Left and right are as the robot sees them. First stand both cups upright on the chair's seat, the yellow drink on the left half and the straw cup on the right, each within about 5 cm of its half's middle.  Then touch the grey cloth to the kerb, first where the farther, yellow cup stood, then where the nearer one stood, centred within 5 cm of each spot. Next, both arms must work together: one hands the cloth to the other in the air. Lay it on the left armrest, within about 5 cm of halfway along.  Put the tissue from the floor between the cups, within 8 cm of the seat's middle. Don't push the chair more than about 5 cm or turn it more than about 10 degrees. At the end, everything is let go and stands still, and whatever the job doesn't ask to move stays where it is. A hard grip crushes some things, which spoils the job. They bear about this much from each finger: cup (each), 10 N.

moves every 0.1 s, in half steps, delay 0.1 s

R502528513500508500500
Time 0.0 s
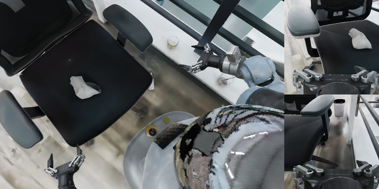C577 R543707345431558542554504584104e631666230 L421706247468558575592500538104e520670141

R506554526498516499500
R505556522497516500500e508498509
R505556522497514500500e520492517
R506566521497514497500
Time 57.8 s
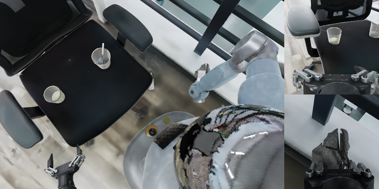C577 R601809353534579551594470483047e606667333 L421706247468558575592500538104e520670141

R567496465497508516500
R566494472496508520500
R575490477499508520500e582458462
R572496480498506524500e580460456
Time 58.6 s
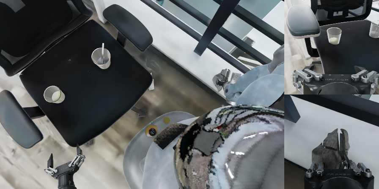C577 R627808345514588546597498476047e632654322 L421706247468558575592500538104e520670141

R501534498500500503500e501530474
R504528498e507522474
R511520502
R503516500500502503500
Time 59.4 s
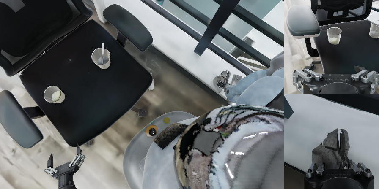C577 R629817345512588545597500475047e632661317 L421706247468558575592500538104e520670141

R501510498e506508484
R500508497e507506485
R501504496
R500502494
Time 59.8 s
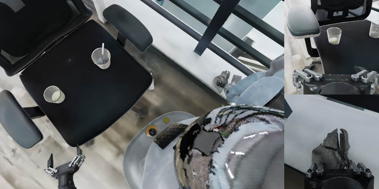C577 R630818345512588546597500475046e633662315 L421706247468558575592500538104e520670141

R497502495499500502504
R497502495
R498502496
R498502496
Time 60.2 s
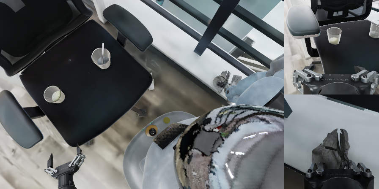C577 R630818345511588545597500475046e633661315 L421706247468558575592500538104e520670141

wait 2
R490472494
R481444492
R481440497 Le484474473
R470444498509496502500 Le477466465
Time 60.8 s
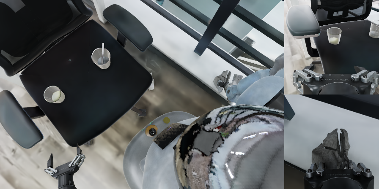C577 R628810344512589545597500474046e635656316 L420705247468557576592500539104e519669140

R463438500515494505500e522470493 L504504498
R461438496515496505500e525472487
R459446507525494505500 Le481470473
R450458515532490509500 Le475462465
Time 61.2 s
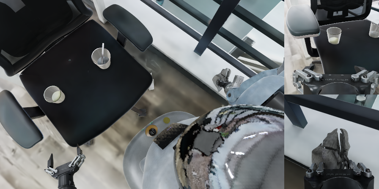C577 R621800345508583555598505479046e639652313 L420706247468557575592500539104e518666137

R455466509535492509500 L504504498
R469462515537494506500e537546337
R472460521537494506500
R472456523539494504500 Le477468472
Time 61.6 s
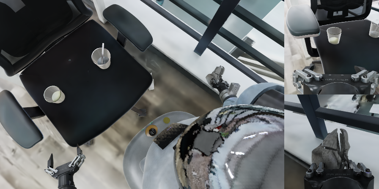C577 R608792348497567574598515491046e646659289 L421706247469558575592500538104e515662134

R464450527539492504500e481546362 Le475464471
R465448523537492503500 L503504500
R490468518521496500500
R487466518520496498500
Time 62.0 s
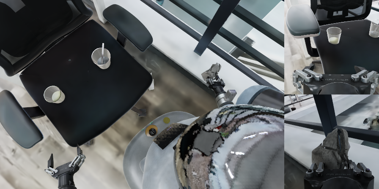C577 R600784351489547588598519502046e642668263 L421706247469558575592500538104e513659130

R466450524528490501500e458532411 Le480472480
R477468512519494503500e460528418 Le477468478
R491468513517498499500 L503502497
R473446522525492495500
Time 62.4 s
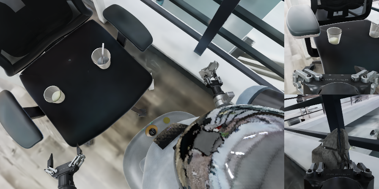C577 R594776354484534593598519510046e636673250 L421706247469558575592500538104e510656128

R474462515517494499500e456524444
R483462514517494499500e459520452 Le480474483
R475446520524492497500 Le477470480
R481462516517496499500 L503504500
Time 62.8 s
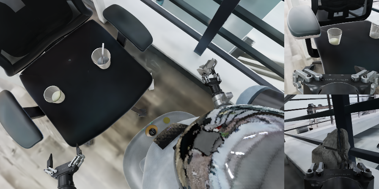C577 R587766357477520595597514520046e627677240 L420706247468558575592500538104e509654127

R481460516514496499500
R472444518520490496500
R463430521524490497500 Le480476486
R468430522522492495500 Le477472483
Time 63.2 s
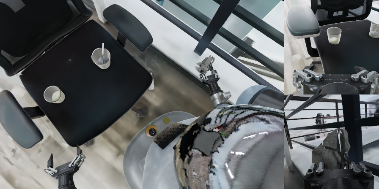C577 R581757359472509595596510527046e620680234 L420706247468557576592500539104e508652126

R469428524521492494500 L503504497
R468428522521490494500 L500500500
R466426521521490494500
R470426519519492493500 Le484480489
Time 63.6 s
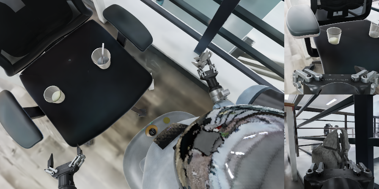C577 R574745363465498594594501535046e613682229 L421706247468558575592500538104e505649124

R469426518518492492500 Le482476487
R469426518518492492500
R470428516516492490500
R470428516516492490500
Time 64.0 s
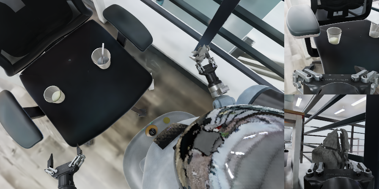C577 R569733366460491591592492539046e612682228 L421706247468558575592500538104e504647123

R471426515516492490500e548482520 Le485482490
R471426515515492492500e560476528 Le482478490
R462428510513488490500
R462430510513490490500
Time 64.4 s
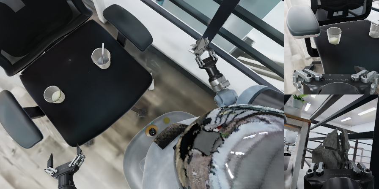C577 R564719369455485588589482543045e619679231 L421706247468558575592500538104e502645122

R470424514515492489500e540482524
R471424515516492490500e549478532
R461428509515488489500 L505494507502502504500e488482492
R459430507513488490500 L508490512502506510500e488482492
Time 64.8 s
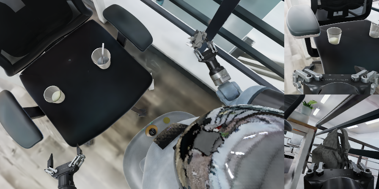C577 R558706372449481584584471545045e626676235 L420706247468557576592501538104e502645122

R464426508515490489500 L514490515502508510500
R462428507516490487500e533484529 L516484521501510514500
R459430505516490487500e537482534 L519478527503514518500
R455432501516488487500 L522476529504514520500
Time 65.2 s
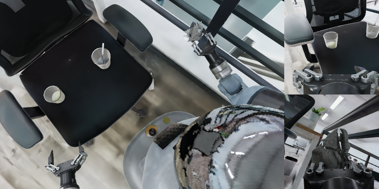C577 R550691374441478577577458548045e631673239 L423702252468552579594511531104e500642121

R452434498516488487500 L523478528503514518500
R452434498517490486500 L525474532504514520500
R450434497517490486500 L524474531505514522500
R447436494516488485500e518494531 L524476531504514520500
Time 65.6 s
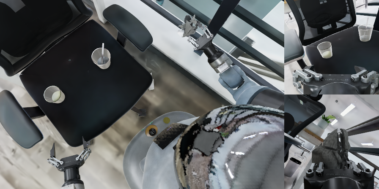C577 R540679373433477571569446548045e634672245 L427697258468545583594525522104e499641121

R443440490516488485500e520492535 L524476531504516520500
R442442487517488483500 L522474532503516521500
R441448483517488483500 L526468538505518525500
R439450482517488483500 L532460546508520531500e483514504
